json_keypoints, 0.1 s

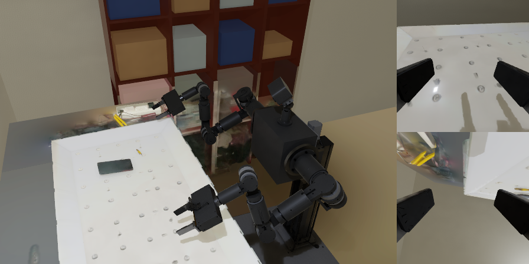R 575 -533 198, 91 -4 -42, -3 99 -15, 86. L 680 323 234, 84 -14 -52, -17 -99 1, 86. Base. Head -17 40. Camera 892 1180 1241, -26 -78 -56, -95 32 0
{"right": {"points": [466.7, -527.8, 248.6, 576.9, -584.8, 206.2, 573.9, -480.4, 189.9]}, "left": {"points": [579.0, 340.3, 296.9, 671.1, 270.7, 234.5, 688.7, 375.2, 233.9]}, "base": [0.0, 0.0, 0.000], "head": [-0.298, 0.699]}

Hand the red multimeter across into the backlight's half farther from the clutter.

{"right": {"points": [443.1, -568.2, 246.3, 547.2, -627.1, 192.6, 551.5, -521.7, 189.1]}, "left": {"points": [579.0, 340.1, 296.8, 671.1, 270.5, 234.5, 688.7, 375.1, 234.0]}, "head": [-0.297, 0.698]}
